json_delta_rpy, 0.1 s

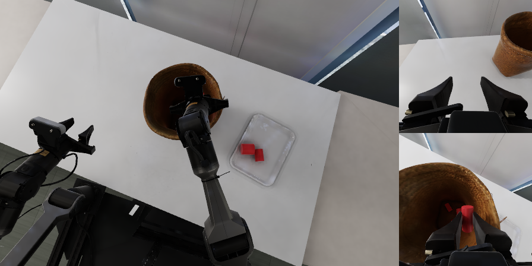R 454 5 247, 56 14 -82, 43 -89 15, 23. L 243 313 245, 79 9 -60, 4 -99 -10, 62. Camera 243 -74 843, 18 7 -98, 37 -93 0

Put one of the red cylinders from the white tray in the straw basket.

{"right": {"position": {"x": 1.1, "y": 7.5, "z": -12.5}, "rotation": {"roll": -1.4, "pitch": 0.5, "yaw": 1.6}, "grip": 0.11}}
